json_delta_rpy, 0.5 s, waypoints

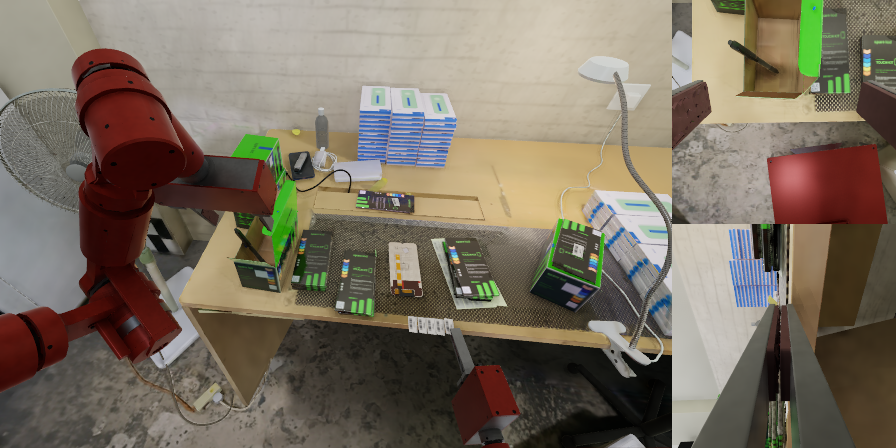R 408 -239 7, 100 5 -4, -4 0 -100, 1. L 492 162 256, 42 -5 -91, -13 -99 -1, 90. Base. Head 0 45. Camera 111 1 629, 71 0 -71, 0 -100 -1

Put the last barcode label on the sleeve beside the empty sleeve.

{"right": {"position": {"x": 9.4, "y": 11.3, "z": 54.8}, "rotation": {"roll": 0.3, "pitch": 2.5, "yaw": 0.7}, "grip": 0.00}, "left": {"position": {"x": 0.0, "y": 0.1, "z": -0.2}, "rotation": {"roll": 0.0, "pitch": 0.1, "yaw": 0.1}}, "base": {"forward": 0.0, "left": 0.1, "turn_left": 0.0}}
